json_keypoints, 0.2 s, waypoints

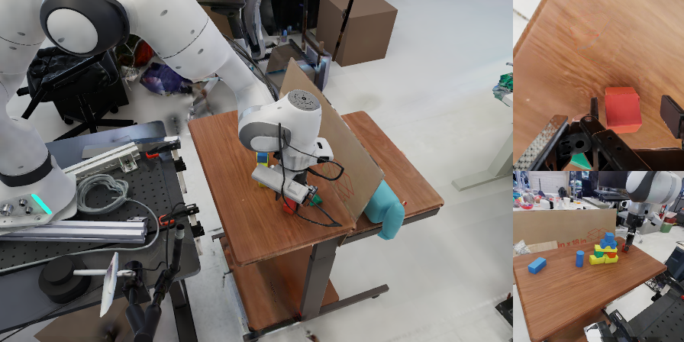R 608 -162 34, -3 1 -100, -63 77 3, 61. Camera 346 -739 837, 19 65 -73, 96 -29 -1
{"arm": {"points": [612.0, -163.4, 154.1, 633.5, -193.0, 32.9, 582.2, -130.6, 35.5]}}

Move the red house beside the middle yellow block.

{"arm": {"points": [618.2, -165.5, 143.8, 643.5, -196.1, 23.6, 592.5, -134.1, 23.9]}}
